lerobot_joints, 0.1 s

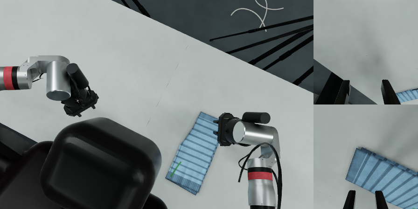R joints -42 -49 25 -79 -68 70 -5, 386 -238 78, 14 15 -98, -89 -42 -19, 30. L joints -34 76 -37 -125 71 73 -23, 209 241 148, 1 -1 -100, 87 -50 1, 44. Camera 156 -86 1131, 19 10 -98, 45 -89 0
{"right_j1.pos": -42.4, "right_j2.pos": -49.4, "right_j3.pos": 25.3, "right_j4.pos": -79.3, "right_j5.pos": -67.6, "right_j6.pos": 69.5, "right_j7.pos": -5.1, "right_grip.pos": 59, "left_j1.pos": -33.6, "left_j2.pos": 75.7, "left_j3.pos": -37.2, "left_j4.pos": -125.4, "left_j5.pos": 70.5, "left_j6.pos": 73.3, "left_j7.pos": -23.5, "left_grip.pos": 88}

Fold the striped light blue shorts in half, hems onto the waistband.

{"right_j1.pos": -46.8, "right_j2.pos": -45.9, "right_j3.pos": 27.5, "right_j4.pos": -78.7, "right_j5.pos": -61.3, "right_j6.pos": 74.1, "right_j7.pos": 13.0, "right_grip.pos": 61, "left_j1.pos": -33.6, "left_j2.pos": 75.7, "left_j3.pos": -37.2, "left_j4.pos": -125.4, "left_j5.pos": 70.5, "left_j6.pos": 73.3, "left_j7.pos": -23.5, "left_grip.pos": 88}
